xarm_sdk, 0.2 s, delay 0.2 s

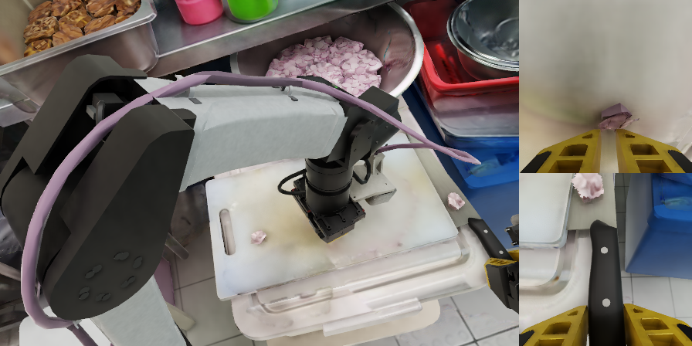R 311 -135 14, 54 47 -70, 65 -76 0, 23. L 271 111 33, -7 2 -100, -63 -78 3, 10. Camera 51 26 561, 43 35 -83, 41 -90 -17
right.set_servo_cartesian([311.2, -135.1, 14.4, 179.7, -45.7, 41.1])
right.set_gripper_position(210)
left.set_servo_cartesian([271.1, 111.0, 32.5, 178.3, 3.7, -39.0])
left.set_gripper_position(86)

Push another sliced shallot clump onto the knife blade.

right.set_gripper_position(0)
left.set_servo_cartesian([301.8, 78.1, 26.8, 178.4, 2.4, -40.5])
left.set_gripper_position(91)
